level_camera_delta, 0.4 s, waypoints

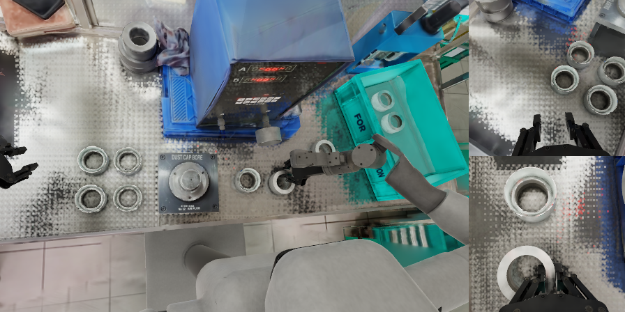R 367 835 147, -53 84 -4, -5 1 100, 13. L -260 706 129, 52 75 41, 62 0 -79, 34. Camera 866, 25 94 22, 97 -25 0

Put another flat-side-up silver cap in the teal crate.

R558430515502521501487 L500500500500500500499
